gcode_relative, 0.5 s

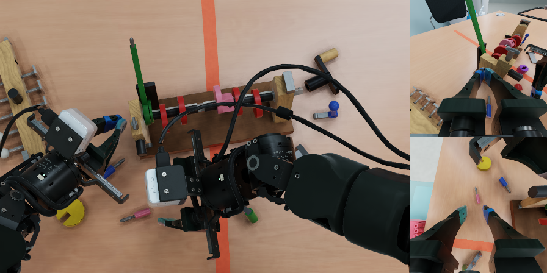R 213 69 46, -7 69 -72, 100 9 -1, 27. L 322 125 84, 68 -65 -34, -69 -72 0, 0. Camera 40 25 918, 30 -2 -95, -6 -100 0

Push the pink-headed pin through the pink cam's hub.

T1 G91 G1 X0.0 Y-0.4 Z-0.4 A-0.5 B0.0 C0.4 S28.2
T2 G91 G1 X0.9 Y-9.0 Z0.5
